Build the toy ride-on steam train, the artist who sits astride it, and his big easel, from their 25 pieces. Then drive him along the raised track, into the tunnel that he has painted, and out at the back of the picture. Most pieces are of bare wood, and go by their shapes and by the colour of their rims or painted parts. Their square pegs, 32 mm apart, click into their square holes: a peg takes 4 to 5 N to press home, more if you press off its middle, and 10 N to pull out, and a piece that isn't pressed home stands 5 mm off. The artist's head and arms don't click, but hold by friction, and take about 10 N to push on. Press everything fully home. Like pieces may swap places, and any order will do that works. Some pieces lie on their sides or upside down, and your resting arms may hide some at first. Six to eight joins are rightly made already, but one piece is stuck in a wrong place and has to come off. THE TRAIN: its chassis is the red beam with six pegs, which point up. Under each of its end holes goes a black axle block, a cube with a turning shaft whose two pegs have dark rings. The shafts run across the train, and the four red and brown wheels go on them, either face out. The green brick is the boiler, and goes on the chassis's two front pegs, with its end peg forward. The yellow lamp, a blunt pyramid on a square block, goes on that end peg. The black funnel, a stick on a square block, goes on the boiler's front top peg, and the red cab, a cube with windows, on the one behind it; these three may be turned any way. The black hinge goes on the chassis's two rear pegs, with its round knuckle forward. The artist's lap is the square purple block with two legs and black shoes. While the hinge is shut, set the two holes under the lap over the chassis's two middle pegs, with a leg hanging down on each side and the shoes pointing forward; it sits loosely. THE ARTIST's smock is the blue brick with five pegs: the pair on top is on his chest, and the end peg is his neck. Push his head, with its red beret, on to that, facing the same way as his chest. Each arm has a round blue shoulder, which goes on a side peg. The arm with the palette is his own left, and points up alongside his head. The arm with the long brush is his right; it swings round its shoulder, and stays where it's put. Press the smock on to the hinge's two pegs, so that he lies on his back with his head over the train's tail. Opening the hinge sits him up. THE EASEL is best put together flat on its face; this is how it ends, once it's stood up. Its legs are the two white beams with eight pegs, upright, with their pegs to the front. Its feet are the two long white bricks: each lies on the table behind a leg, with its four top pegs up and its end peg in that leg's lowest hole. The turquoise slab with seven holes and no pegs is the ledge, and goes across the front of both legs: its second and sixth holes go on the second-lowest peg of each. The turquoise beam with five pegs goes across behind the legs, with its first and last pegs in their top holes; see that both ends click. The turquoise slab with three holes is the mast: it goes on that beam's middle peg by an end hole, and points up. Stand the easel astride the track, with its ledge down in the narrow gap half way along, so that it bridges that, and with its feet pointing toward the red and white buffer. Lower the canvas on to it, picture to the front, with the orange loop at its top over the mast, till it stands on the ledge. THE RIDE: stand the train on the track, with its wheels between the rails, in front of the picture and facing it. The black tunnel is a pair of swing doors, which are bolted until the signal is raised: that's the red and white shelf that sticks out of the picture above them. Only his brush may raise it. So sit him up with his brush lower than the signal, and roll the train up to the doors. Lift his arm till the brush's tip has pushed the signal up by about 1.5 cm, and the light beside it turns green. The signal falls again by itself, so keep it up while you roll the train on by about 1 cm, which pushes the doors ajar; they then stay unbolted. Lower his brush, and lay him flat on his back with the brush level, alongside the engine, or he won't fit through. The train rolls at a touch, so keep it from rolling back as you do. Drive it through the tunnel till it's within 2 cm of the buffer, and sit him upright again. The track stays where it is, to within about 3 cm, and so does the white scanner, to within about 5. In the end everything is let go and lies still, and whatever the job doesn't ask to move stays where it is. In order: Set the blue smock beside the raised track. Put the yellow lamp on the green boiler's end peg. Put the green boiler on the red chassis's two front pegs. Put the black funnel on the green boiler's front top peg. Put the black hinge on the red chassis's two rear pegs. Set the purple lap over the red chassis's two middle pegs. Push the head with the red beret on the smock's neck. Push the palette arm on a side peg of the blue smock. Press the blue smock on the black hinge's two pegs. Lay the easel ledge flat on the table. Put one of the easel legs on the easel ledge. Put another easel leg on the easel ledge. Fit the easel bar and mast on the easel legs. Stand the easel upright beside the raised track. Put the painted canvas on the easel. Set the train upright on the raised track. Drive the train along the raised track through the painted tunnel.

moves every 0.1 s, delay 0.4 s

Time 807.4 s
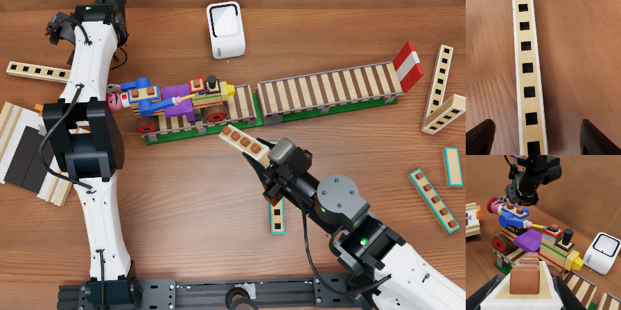C571 R509661308429514569568488573031 L409704376435575515522500598057

L480517494499495504500
L483517494499496504500
L484518492497496503500
L484521490495497503500
L483522490495497503500
